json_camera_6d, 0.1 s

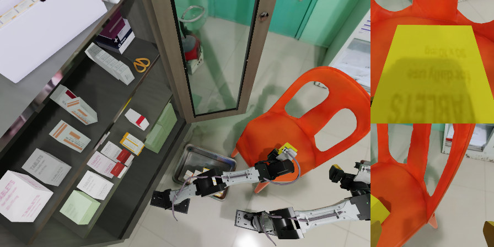R 657 184 881, 28 -53 80, 96 16 -23, 94. L 499 166 1129, 63 -34 70, 70 64 -31, 57. Camera 1257, -11 -39 -91
{"right": {"position": [0.657, 0.184, 0.881], "rotation": [0.010, -0.831, -0.557, 0.959, 0.165, -0.229], "gripper": 0.094}, "left": {"position": [0.499, 0.166, 1.129], "rotation": [0.344, -0.684, -0.644, 0.698, 0.645, -0.312], "gripper": 0.057}}

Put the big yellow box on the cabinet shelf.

{"right": {"position": [0.657, 0.184, 0.881], "rotation": [0.009, -0.830, -0.557, 0.959, 0.165, -0.229], "gripper": 0.094}, "left": {"position": [0.495, 0.154, 1.099], "rotation": [0.299, -0.682, -0.667, 0.696, 0.634, -0.336], "gripper": 0.050}}
